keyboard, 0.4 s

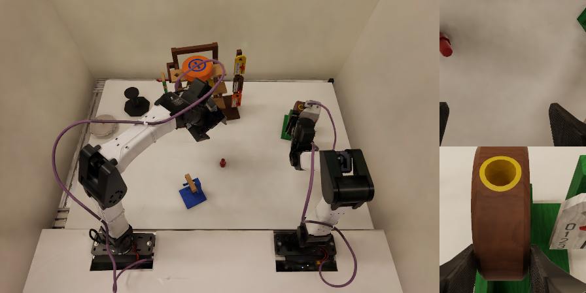R 317 845 615, 23 23 95, 97 3 -24, 34. L -10 746 508, 29 84 46, 75 -50 44, 72. Camera 964, 1 86 50, 100 -1 0

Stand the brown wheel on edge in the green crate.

R> d1 f11 w1 k2 x34
